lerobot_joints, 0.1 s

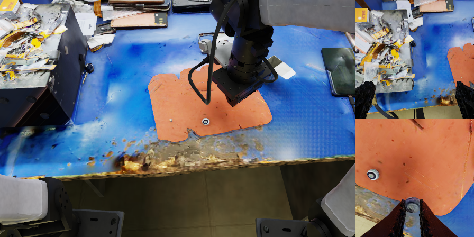R joints 27 99 67 -56 0 -12, 275 -90 62, 3 2 -100, 62 -78 0, 18. L joints 12 76 100 -84 7 10, 275 273 318, 49 -1 -87, 0 -100 1, 94. Camera -82 -3 545, 53 6 -85, 6 -100 -3
{"right_j1.pos": 27.0, "right_j2.pos": 98.8, "right_j3.pos": 67.3, "right_j4.pos": -56.4, "right_j5.pos": -0.4, "right_j6.pos": -12.4, "right_grip.pos": 20, "left_j1.pos": 12.5, "left_j2.pos": 76.5, "left_j3.pos": 99.9, "left_j4.pos": -84.1, "left_j5.pos": 6.8, "left_j6.pos": 9.9, "left_grip.pos": 100}

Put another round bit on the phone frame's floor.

{"right_j1.pos": 23.0, "right_j2.pos": 100.1, "right_j3.pos": 76.3, "right_j4.pos": -63.9, "right_j5.pos": -0.2, "right_j6.pos": -12.5, "right_grip.pos": 15, "left_j1.pos": 12.5, "left_j2.pos": 76.5, "left_j3.pos": 99.9, "left_j4.pos": -84.1, "left_j5.pos": 6.8, "left_j6.pos": 9.9, "left_grip.pos": 100}
